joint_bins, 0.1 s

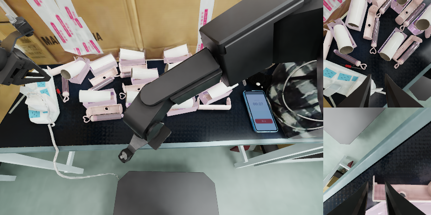R joints -78 -3 119 -101 -58 26 72, 365 51 32, 13 -11 -99, 65 76 0, 26. L joints 15 -71 -16 110 75 -16 -71, 479 356 181, 33 -27 -90, -64 -77 0, 22. Torso joints 77. Base. Camera 217 24 484, 48 1 -88, 2 -100 0

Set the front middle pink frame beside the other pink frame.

131 129 128 129 130 131 131 66 128 128 128 128 128 128 128 52 128 128 128 128
